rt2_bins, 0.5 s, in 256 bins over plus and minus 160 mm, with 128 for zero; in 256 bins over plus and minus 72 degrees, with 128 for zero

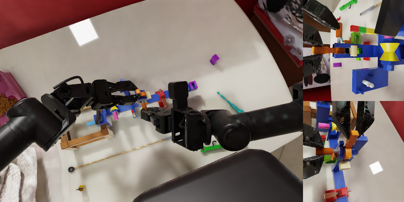R 323 -7 165, 53 35 -77, -3 -90 -43, 14. L 386 4 210, -3 -81 -59, 100 -3 -1, 16. Camera 168 29 942, 23 -8 -97, -33 -94 0

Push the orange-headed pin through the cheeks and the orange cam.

0 136 128 128 127 129 127 255 128 128 128 128 128 128 255
